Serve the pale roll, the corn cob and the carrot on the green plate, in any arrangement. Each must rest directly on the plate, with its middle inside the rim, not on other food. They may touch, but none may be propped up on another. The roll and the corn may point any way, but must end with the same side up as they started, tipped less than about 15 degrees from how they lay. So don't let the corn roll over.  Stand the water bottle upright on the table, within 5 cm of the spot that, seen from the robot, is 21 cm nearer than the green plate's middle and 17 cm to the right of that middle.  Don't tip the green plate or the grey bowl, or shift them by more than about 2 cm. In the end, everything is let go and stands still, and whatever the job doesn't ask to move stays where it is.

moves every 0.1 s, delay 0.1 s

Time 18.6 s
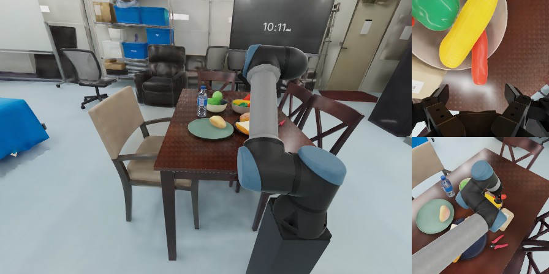C530 R585594584521587545442473577080

hold
R501507506500500500469
R503515511500499500469
R504523516500499500472
R505526517500499500488
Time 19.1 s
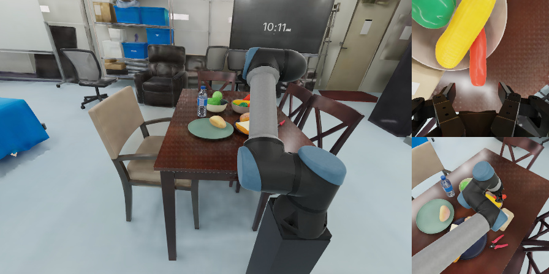C530 R586597587520587546442473577056

R505524515
R504520511
R504517507
R503517507
R503512504
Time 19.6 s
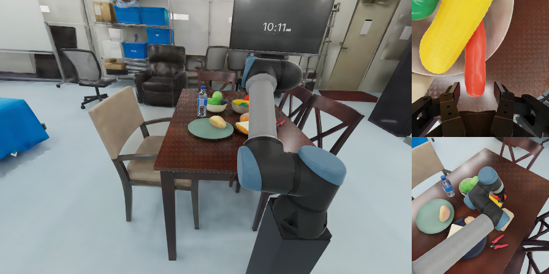C530 R588605592520586546441473576050

R501507502
R501504499
R500503500
R500503499
R500502500
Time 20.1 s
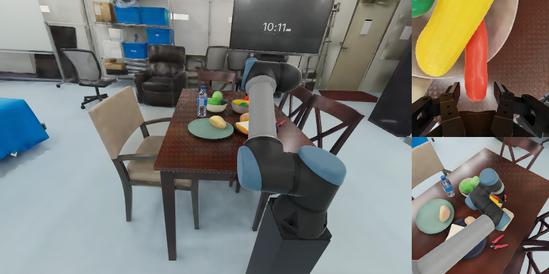C530 R588607593520586546441473576050

R500503499
hold
hold
hold
hold
